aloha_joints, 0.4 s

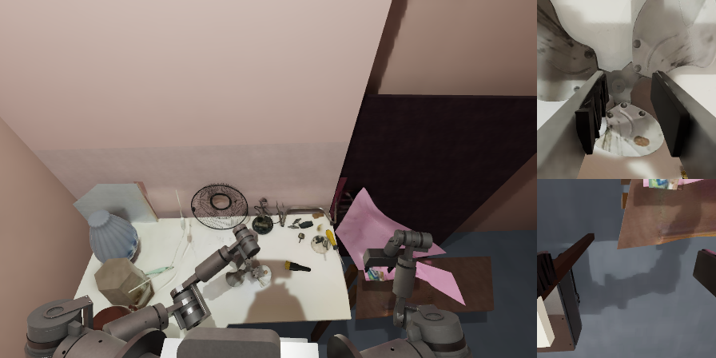R joints 120 -59 -71 -102 9 139 -8, 410 -544 85, -2 -3 -100, 0 -100 3, 96. L joints 41 112 -57 -57 -7 113 -116, 447 65 76, 3 0 -100, 86 -51 3, 29. Camera -86 -64 1299, 65 2 -76, 3 -100 -1
[0.715, 1.953, -0.992, -0.987, -0.125, 1.969, -2.023, 0.30, 2.090, -1.034, -1.240, -1.773, 0.157, 2.430, -0.142, 1.00]

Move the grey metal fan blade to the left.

[0.735, 1.951, -0.963, -0.980, -0.160, 1.957, -2.061, 0.30, 2.090, -1.034, -1.240, -1.773, 0.157, 2.430, -0.142, 1.00]
